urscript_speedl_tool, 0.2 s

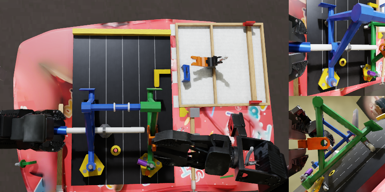R 87 717 -14, -97 18 15, 3 75 -66, 18. L -143 773 22, 49 87 0, 1 0 -100, 21. Camera 858, 8 99 14, 100 -8 0

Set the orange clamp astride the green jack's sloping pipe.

speedl(in_tool([0.019, 0.022, 0.010, 0.05, 0.00, -0.03]), a=5) # right
rq_move(249) # right
speedl(in_tool([-0.005, 0.003, 0.002, 0.00, 0.00, 0.00]), a=5) # left
rq_move(244) # left
